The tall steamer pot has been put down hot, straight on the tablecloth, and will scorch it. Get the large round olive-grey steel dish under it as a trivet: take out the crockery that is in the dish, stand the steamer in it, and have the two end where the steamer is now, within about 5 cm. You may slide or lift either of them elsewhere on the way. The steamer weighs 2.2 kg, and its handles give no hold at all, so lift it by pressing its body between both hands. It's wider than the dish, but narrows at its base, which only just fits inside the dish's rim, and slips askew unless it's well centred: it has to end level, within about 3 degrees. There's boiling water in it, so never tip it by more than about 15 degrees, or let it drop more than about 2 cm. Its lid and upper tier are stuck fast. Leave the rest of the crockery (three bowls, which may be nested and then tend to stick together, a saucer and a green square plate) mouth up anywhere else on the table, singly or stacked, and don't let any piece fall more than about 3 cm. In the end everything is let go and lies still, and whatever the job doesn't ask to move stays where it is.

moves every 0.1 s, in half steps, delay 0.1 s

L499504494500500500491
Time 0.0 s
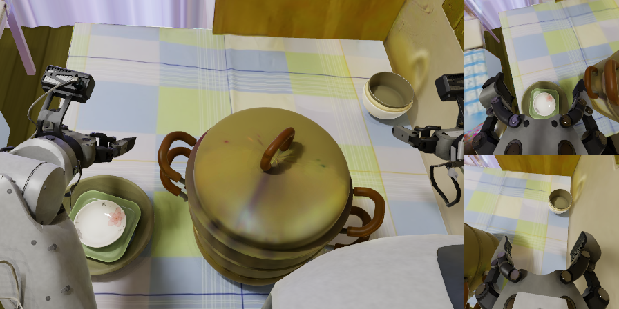C557 R603660377484556582598500520121e622658255 L458663365519560578598498478121e479654250

L497508488500500500491
L492520471500500500468
L491528459500500500472
L488536449500500500460e497494438
L488532451500500500460e493490437
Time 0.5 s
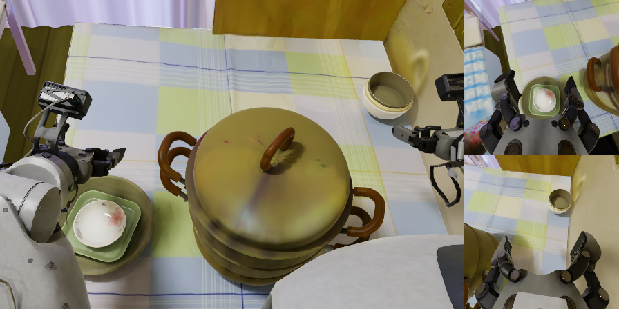C557 R603660377484556582598500520121e622658255 L456668358519559578598497478081e480654243

L488530455498500502469
L492518471498500500486
L494514477498498500470
L496512480500500500473
L496514480500500500483e487490467
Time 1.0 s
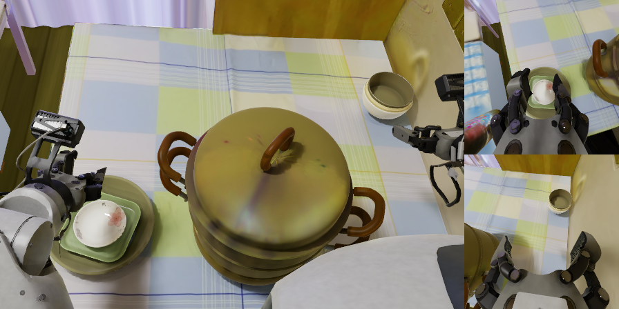C557 R603660377484556582598500520121e622658255 L455673351519560578598498478029e479652234

L495512484e481488468
L499512486
L499506490
L499506490500500500489
L497506490500500500489
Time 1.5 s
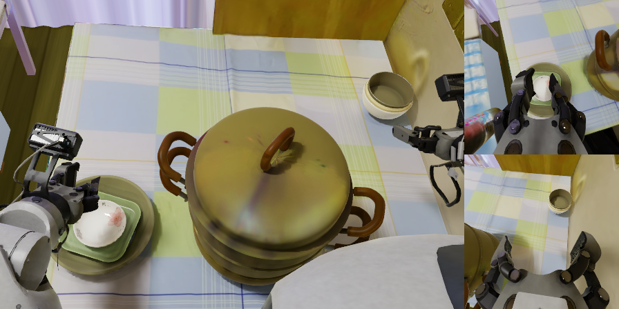C557 R603660377484556582598500520121e622658255 L454675347519560578598497479023e477651229

L497506488500500500493e486490477
L497504492e484490481
L500504496
hold
hold
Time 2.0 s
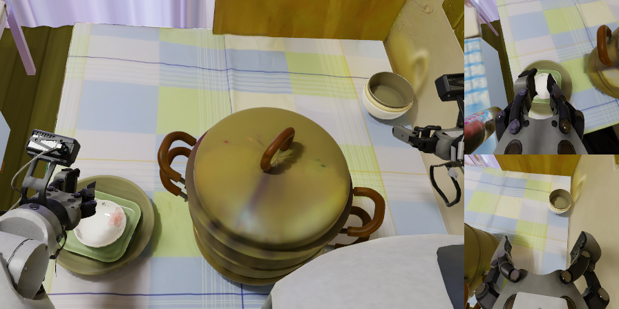C557 R603660377484556582598500520121e622658255 L453676346519560578598497479018e477650226

hold
L500504496498494496500
L499510492495488492500
L499516486489480487500
L498520482485474483500
L500520482486474481500
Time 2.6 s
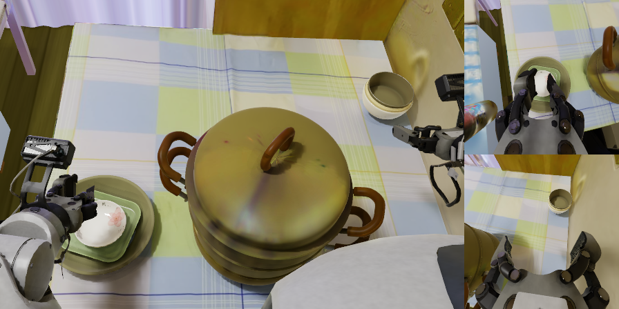C557 R603660377484556582598500520121e622658255 L453680343513565575599487493018e480650227

L497518484485474483500
L497516484487474483500
L497518484487474483500
L496520482486472481500
L497518484486472481500
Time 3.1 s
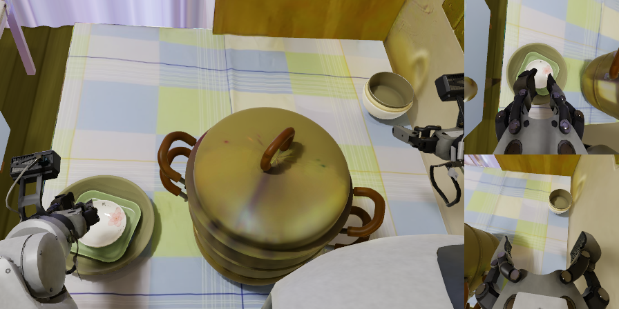C557 R603660377484556582598500520121e622658255 L452686338507573568594472520018e487651228

L497518484487472483500
L497518484487474483500
L497520484485474483500e500502504
L495520484485472483500e492500501
L498522482485476483500
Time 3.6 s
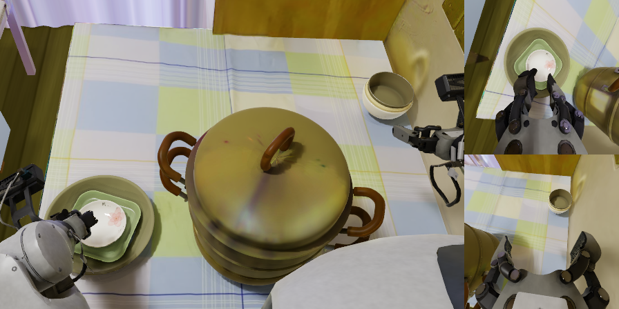C557 R603660377484556582598500520121e622658255 L451690334503580560580462547018e491652231

L498524480485476483500
L498522482485472483500
L498522482486472481500e486502503
L497520484486474481500e474500498
L496524480483476483500
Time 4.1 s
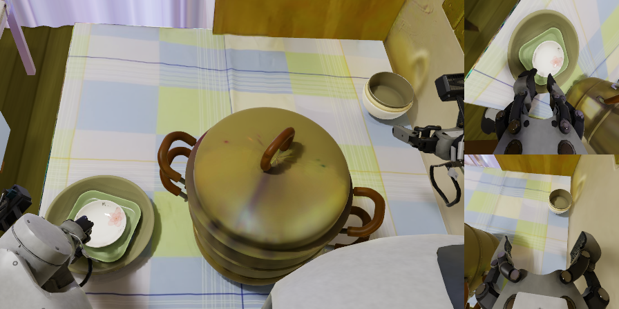C557 R603660377484556582598500520121e622658255 L450696329504587549558458570018e490653233

L498524482485474483495
L495520486487474485495e476500500
L499512490491484489500e465496487
L497512490493490493500
L499514490493488491500
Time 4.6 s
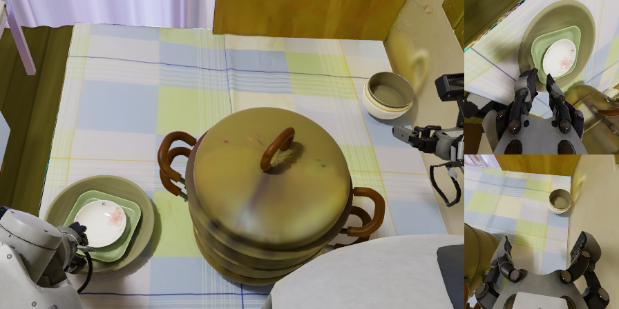C557 R603660377484556582598500520121e622658255 L450700325506591541539460583015e485653233

L499512490493488491500e474496494
L499510492493488491500e469494489
L497508492494494496500
L501508492494494496500
L501510490495490494500
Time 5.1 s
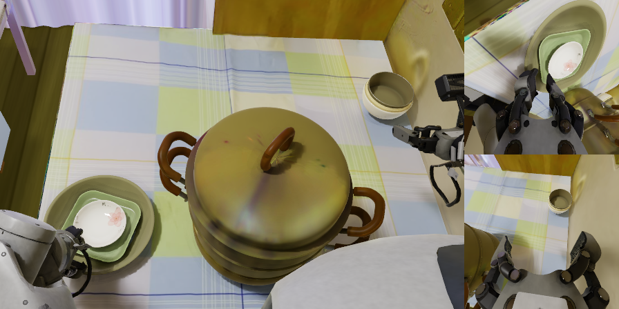C557 R603660377484556582598500520121e622658255 L450702323508593536528463588015e481652232

L499508494495492494500e482496494
L498504498498496496500e482496494
L498502498
L502504496
hold
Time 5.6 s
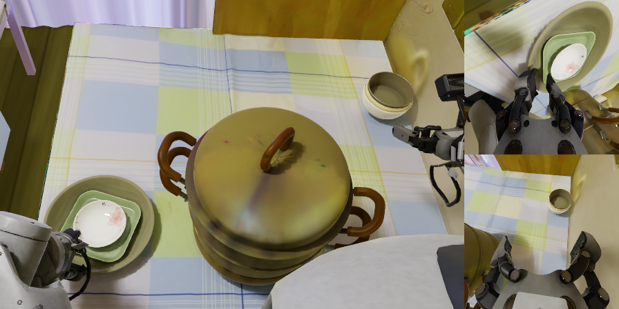C557 R603660377484556582598500520121e622658255 L450703323510593535524464590015e479652231

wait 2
L504504502
L506508504
L505510506
L503506506
L501506506500498500495
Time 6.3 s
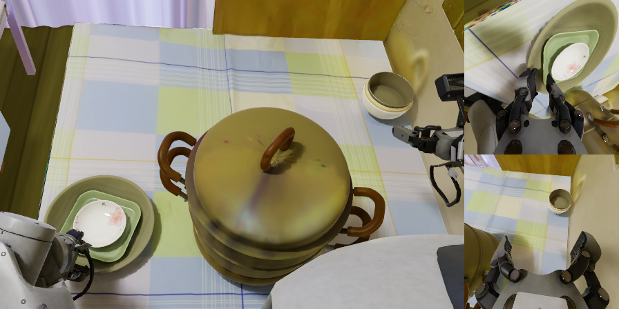C557 R603660377484556582598500520121e622658255 L451705323510593535524464590015e479652232

L501508506500498500504e490498499
L501510508e488498499
L498508502
L500508502
L499508506
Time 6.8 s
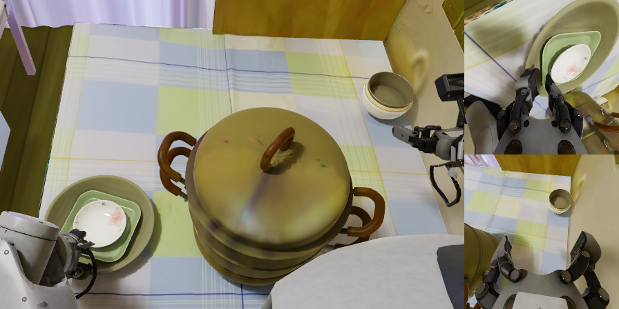C557 R603660377484556582598500520121e622658255 L451707324510593535523464590011e479652232

L501510508
L501506506
L502508504
L501510506
L501508506
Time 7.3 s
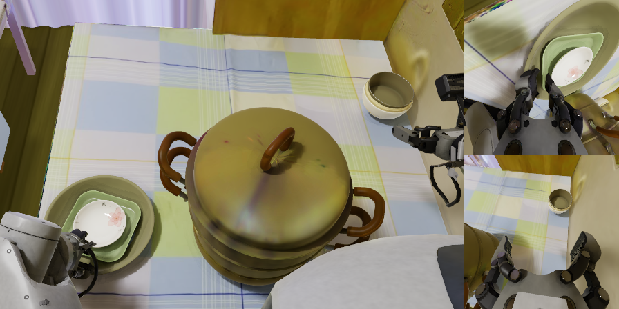C557 R603660377484556582598500520121e622658255 L451710325510593535523464590011e479652233

L501506508
L501508508
L503508508
L503508508
L501508506
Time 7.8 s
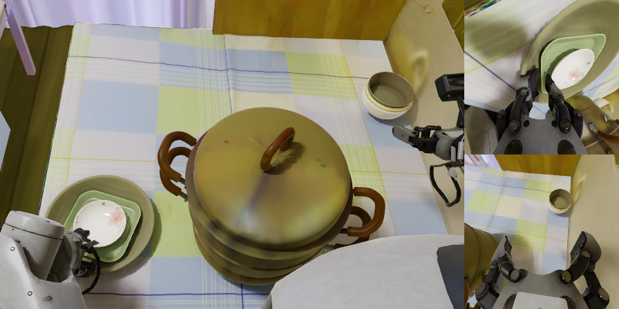C557 R603660377484556582598500520121e622658255 L452711327510593535523464590011e480653234

L502508504
L500508504
L500508502
L500508502
L500508502
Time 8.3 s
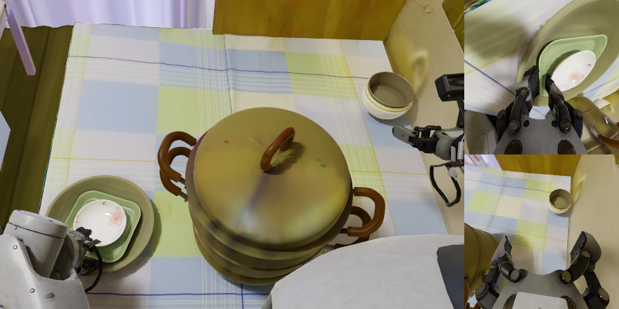C557 R603660377484556582598500520121e622658255 L452713328510593535523463590011e480653236

L500506502
hold
hold
hold
L498502498500500500490
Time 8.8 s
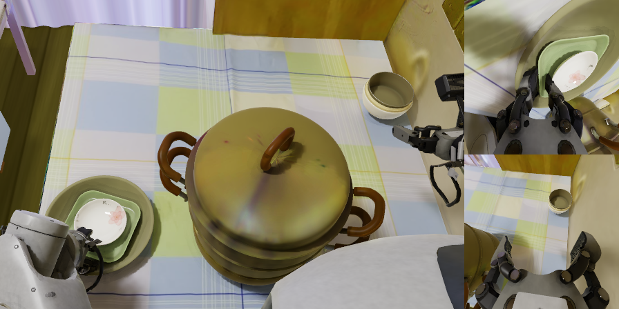C557 R603660377484556582598500520121e622658255 L452713328510593535523463590011e481653236

hold
L498500500500500502495
hold
hold
hold
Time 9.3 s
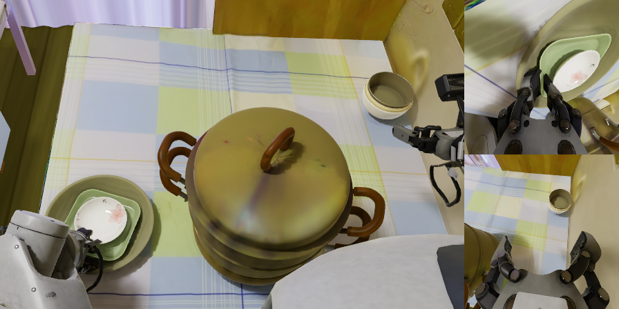C557 R603660377484556582598500520121e622658255 L452714328509593535523463590004e482653235

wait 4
L500496500502500500496
L500492500504500498496
L502486502514500495496
L502482504523500494497
L500482502529498492500
L500482502531498491500
L498486498527498490500
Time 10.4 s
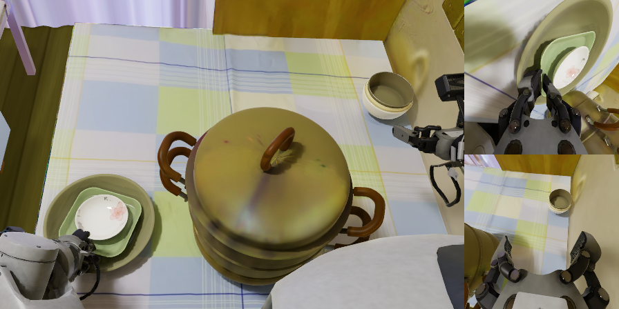C557 R603660377484556582598500520121e622658255 L453710330515583554521444580001e487653232

L496486500525498494500
L498492498514498497500
hold
Le492498495
L498496502e490500497
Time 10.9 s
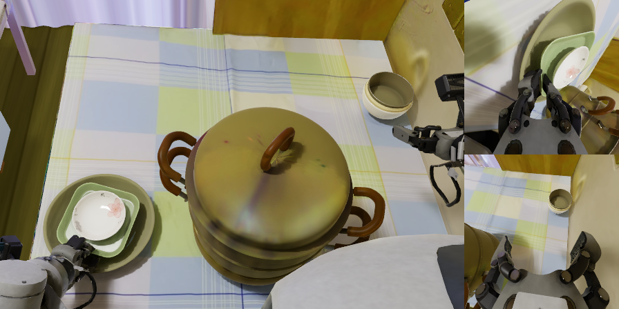C557 R603660377484556582598500520121e622658255 L452708329517576562518436574001e492652230

hold
hold
hold
L501488506496502500500
L501478508494502501500
L507470537494500503500
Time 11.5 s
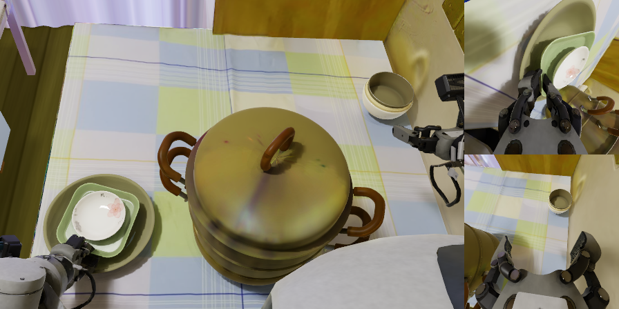C557 R603660377484556582598500520121e622658255 L452707330517578560519438576001e490652231

L515470559492500503500
L514476547
L514486549
L517498560
L524494576
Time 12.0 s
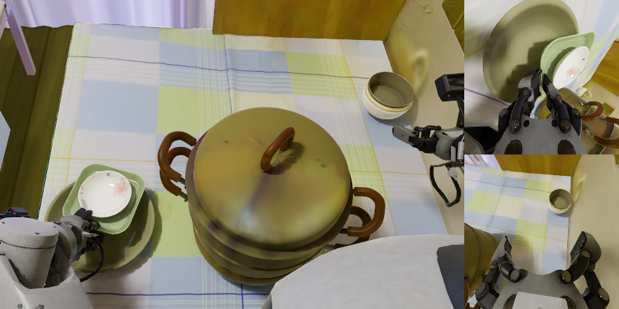C557 R603660377484556582598500520121e622658255 L456703342516581557519441578001e486654238

L514496547
L512496547
L513500559498500502500
L522496576
L514496549
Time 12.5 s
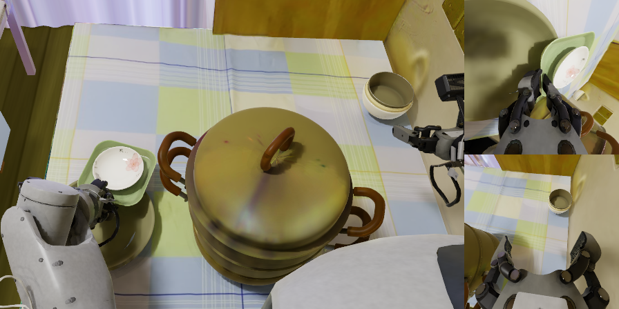C557 R603660377484556582598500520121e622658255 L460702357515581556520442579001e485655250

L512496545
L513498559
L522496574498500500500e516492576
L514496547e521494554
L518498550
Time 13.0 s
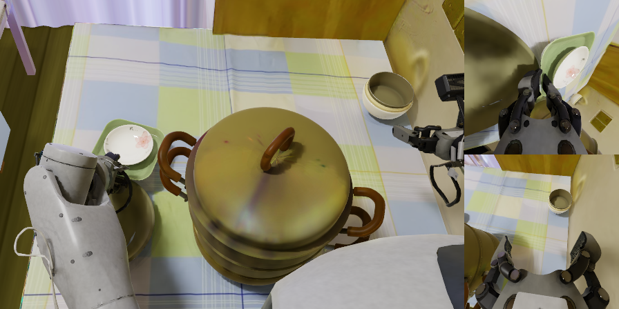C557 R603660377484556582598500520121e622658255 L464702370515582555520442579001e486654263

L515506559
L522504574
L516502548
L514510543498502500500e516484548
L516524552e517478558
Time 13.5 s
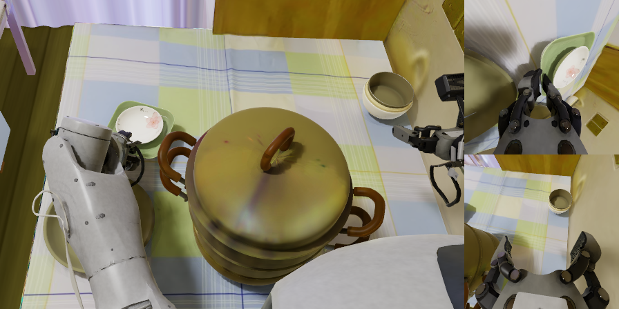C557 R603660377484556582598500520121e622658255 L466705382515583554521444580001e488651275

L521520558
L513514541
L509512533498498500500
L510512529
L510510525
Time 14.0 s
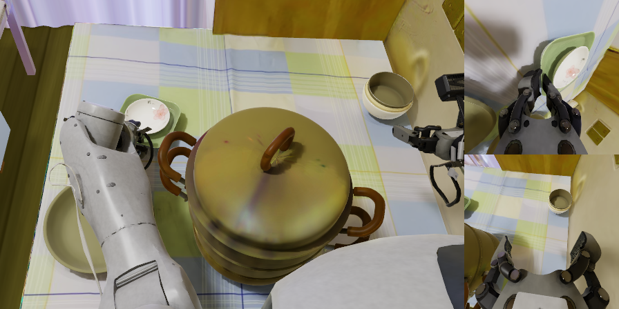C557 R603660377484556582598500520121e622658255 L470709393515583554520444581001e489646286

L506510521
L505508516
L503506514
L499502508
L499506506498500500500
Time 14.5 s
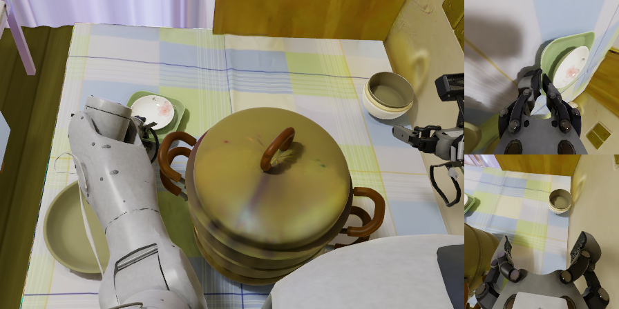C557 R603660377484556582598500520121e622658255 L471711396515583554520444581001e489644290

L500510504
L499510506498500502500
L498508504
L498502502498500500514
L496500502500500500511
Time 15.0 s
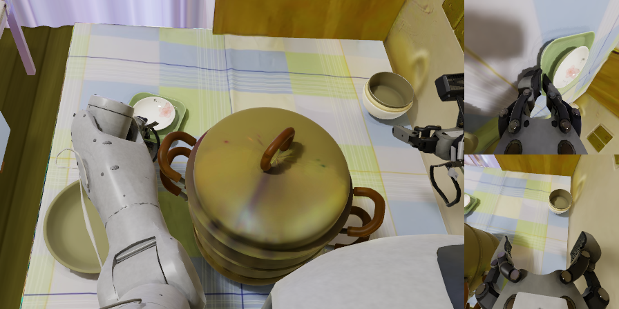C557 R603660377484556582598500520121e622658255 L471713397515584552521446581003e488643291

L496500502500500500508
hold
hold
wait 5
R490496495497500508500 L499490494
R479492490495498516500 L497480488
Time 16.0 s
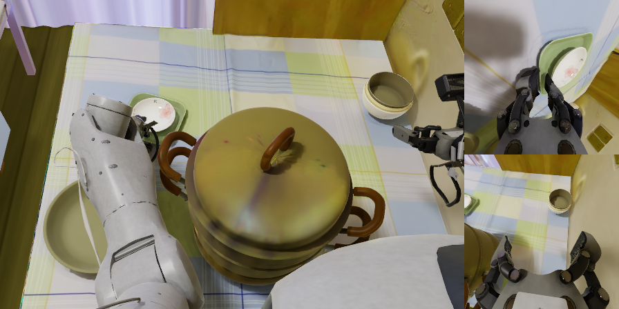C557 R602660377482556581598502520121e621659255 L470712396515584552520446582009e488643290

R467482485492498523500 L498460476502502502500
R459476482489500529500 L501446466504504500500
R471480487494500522500 L500458474504504500500
R475482490496500518500 L504460472508508501519
R473486488494498522500 L511450463512514501519
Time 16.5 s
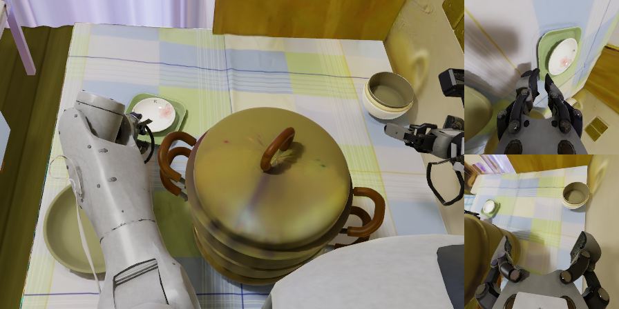C557 R594657373471557576595522520121e617659256 L471701390517582554523443579016e489647283

R467482485492498523500e500500504 L510442457514516501512e510522449
R483488492495500514500e514498503 L507466470510510501500e511512469
R481486492497498514500 L508464473510510499517
R473486488494498520500 L513452463512516499517
R467482485492500523500 L512440459516516501511
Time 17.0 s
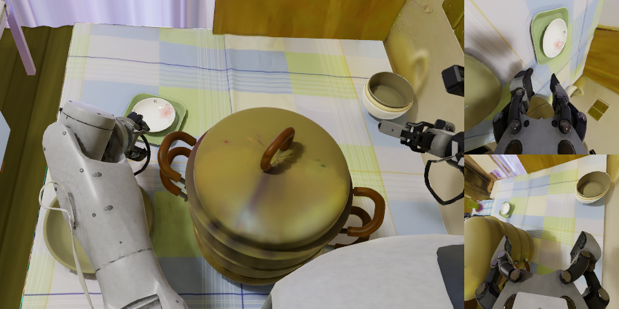C557 R587653370459556572590540520121e616659257 L473689382525576560532435569039e489651273

R479486490495500516500e516498501 L506464472510510501500
R479486490497498516500e526498500 L509464471508510499517e479508464
R475488486495498516500 L513452463512514499517e468510455
R469488483492498521500 L512444457514518501511
R477490490495498516500 L509466471508512501500
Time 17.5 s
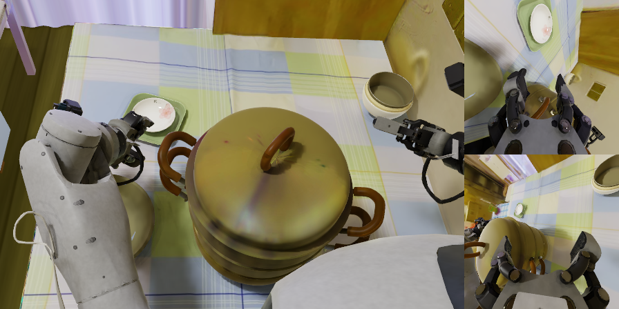C557 R580650366449552569581555518121e616659257 L476676373533568565539427557055e485654263

R481490490493500515500e520498500 L506464472510510501518
R473486486492500519500e524498498 L513450463514514499518e460502454
R471486483492498519500 L510442457514516499511e448500447
R479494488495498514500 L505470468508512503500
R479492490495498514500 L509466471510512501517
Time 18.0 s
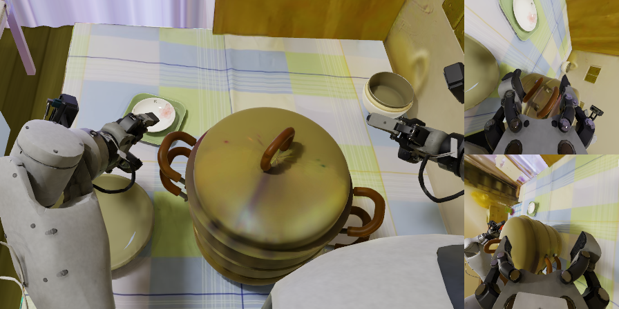C557 R574647364441548565572568515121e617659256 L478665366541561568544422545071e478654254

R473486486492498519500e509498493 L513450463512514499517e463494461
R467484483492498523500e511498491 L512440459514516501511e452490454
R481494488495498512500 L505468470508510503500
R481494488495500514500 L507466470508510501517
R473488486492500519500 L513452463512514499517e467488465
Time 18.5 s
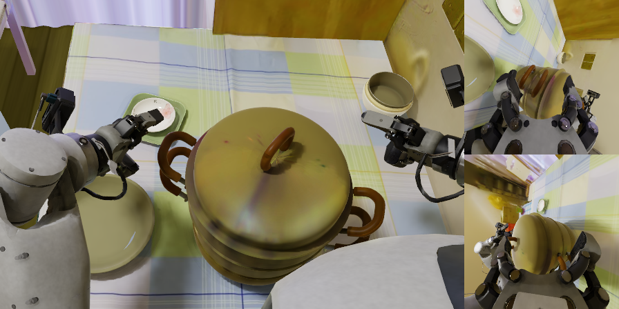C557 R568644361434542562561579512121e616659255 L481654358549554568547418532091e471653247

R467486483492498523500e491500487 L512440459516516501512e457484458
R479490490495498516500e507498493 L505468470508510503500
R487498491495500510500 L521472472510512501517
R485496493495500510500 L539464465514516499517e481488464
R483494490495498512500 L541462463514516499511e473484460
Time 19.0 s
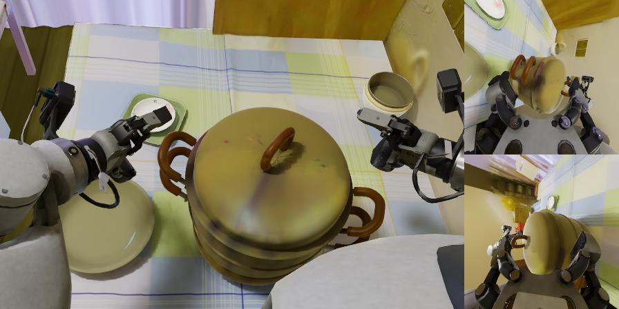C557 R563642358428535560549587508121e614659253 L486641350558545568549414515114e466651241

R490494495497498508500 L524482474506510503500
R496500498e512500497 L527500490502504500505
Re516500499 L532508497e486490479
R500504498 L537512495502504500500e480486478
L531514493
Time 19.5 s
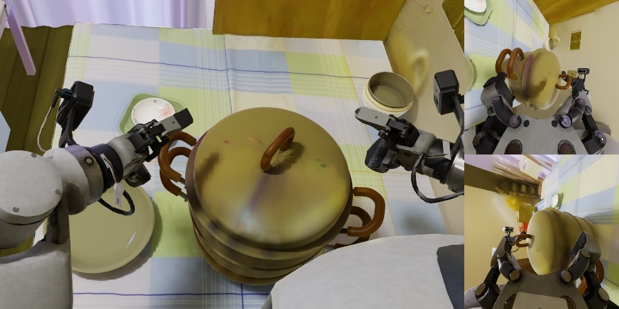C557 R561641357426533559546588508121e614659252 L493640347561542567550414509118e463648235

L526508496
L520506498
L512504497
L512504499e491494493
L514506499e489494493
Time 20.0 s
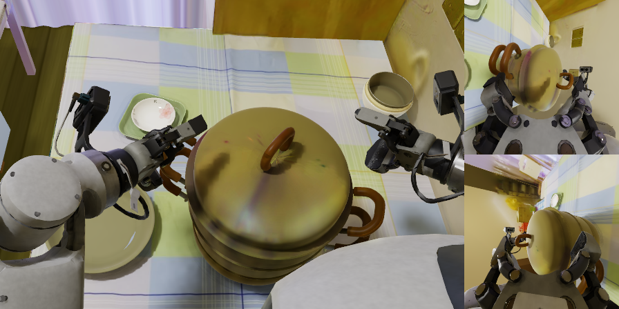C557 R561641357426533559546588507121e615659252 L497641347561542567550414509118e462648234

L516508497
L514508497
Re512500499 L510504499
Re512500499 L508502499
L504500498
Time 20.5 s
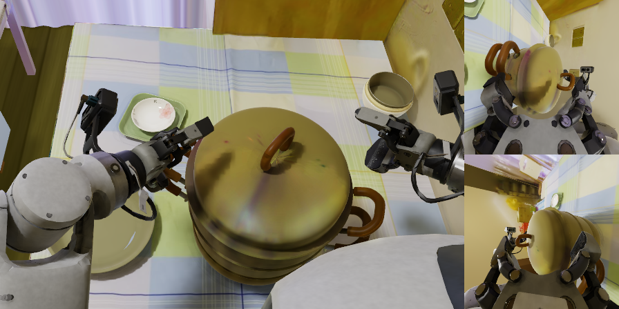C557 R561641357426533559546589507121e615659252 L499643347561543567550414509118e461647233

hold
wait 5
R496506500 L506506501
R492512499 L510512501
R484520497 L516522501
R478526496 L520528502
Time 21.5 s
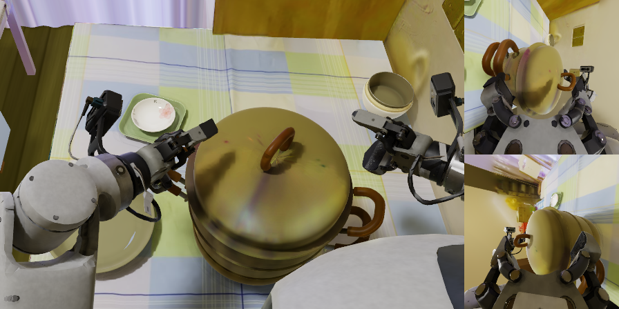C557 R560643357426533559546588507121e616659251 L501644347561542567551414508118e462647232

R478528494 L522530502
R480526494 L520528502
R484520497 L516522501
R486516497 L512518501
R486506497 L512508501500502498500
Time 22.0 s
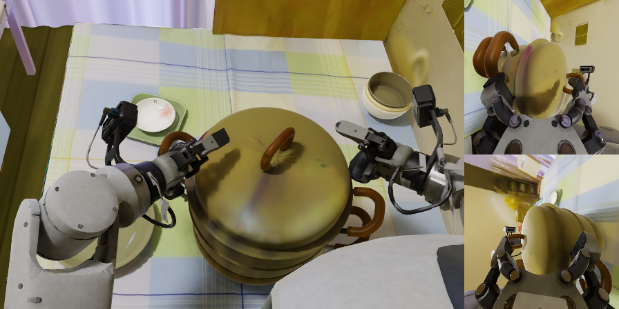C557 R555649356426534559546589507121e614659248 L506650347561542567550414508118e465648231

R484500497 L516502501
R484496495500498502500 L514498499
R485494491500496502500 L516496497500504498500
R483488488500494504500 L516492495500506496500
R483484488500494504500 L518486496500506496500
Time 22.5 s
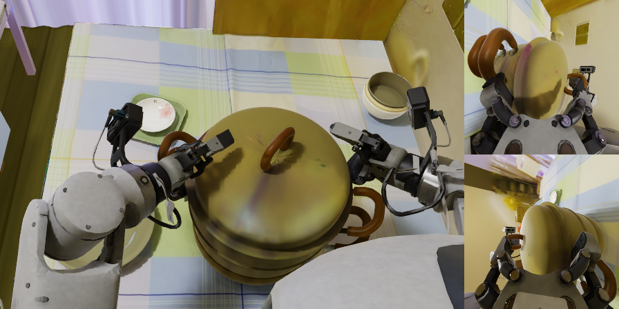C557 R554649356427534559547588507122e613658247 L507651348562542566550414508120e465648231

R481480488502494504500 L519482494502506496500
R479474488503492506500 L521478494503506494500
R477468488503492506500 L523474494504506494500
R477464488503492506500 L525470494504508494500
R477460488505492506500 L525464494504508494500
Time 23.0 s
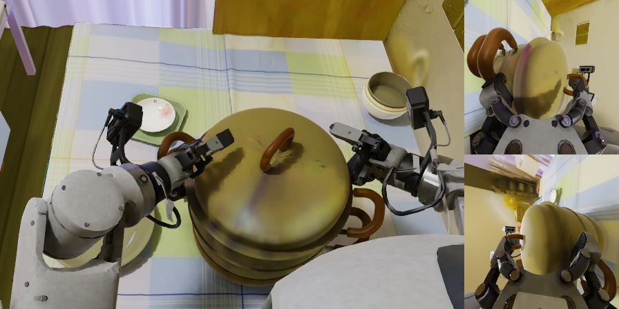C557 R554649356427535558546588506122e613659248 L507650348562543566550414509121e465648232

R477458488505492506500 L525462494504506494500
R477458486503492506500 L525462494504506494500
R477458486503492506500 L525464492504508494500
R477464486505492506500 L525468492504508494500
R477470488506492504500 L525474494504508494500
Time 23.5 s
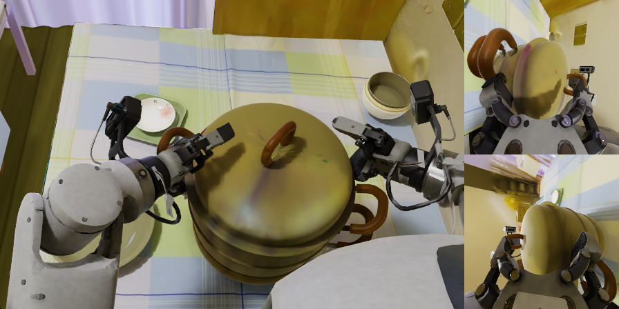C557 R554645356426534558546589506122e613659249 L507646348562543566550414509121e465648233

R477474486506492504500 L525478494504508494500
R477474486503492506500 L525480492504508494500
R477474486503492506500 L525482492504508496500
R477474486503492506500 L525482492502508496500
R477474486503492506500 L525482492503508494500
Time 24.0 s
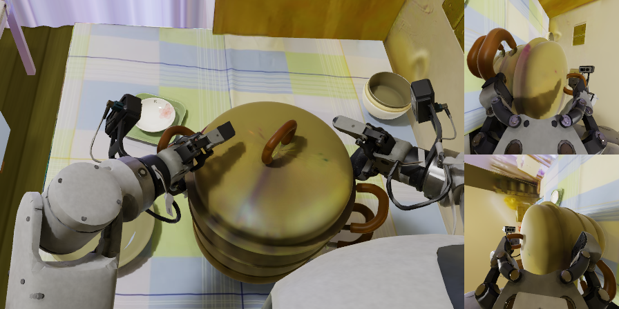C557 R554645356426535558546588506122e613659250 L507646348562543566550414509121e464648233

R477474488505492506500 L525480492504508494500
R477474488505492506500 L525480494504506494500
R477474486503494506500 L525482492503506494500
R477476486503494506500 L525482492503506494500
R477476486503492506500 L525482492504508494500
